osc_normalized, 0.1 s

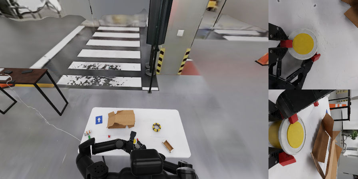R 392 58 19, 68 66 -31, 70 -71 1, 58. L 339 70 72, 31 -9 -95, -26 -96 0, 18. Camera -52 58 1299, 70 1 -71, 3 -100 2

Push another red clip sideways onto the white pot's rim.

[0.002, -0.004, -0.004, 0.000, 0.000, 0.000, 0.17, -0.013, 0.000, -0.001, -0.006, 0.000, -0.002, 0.42]
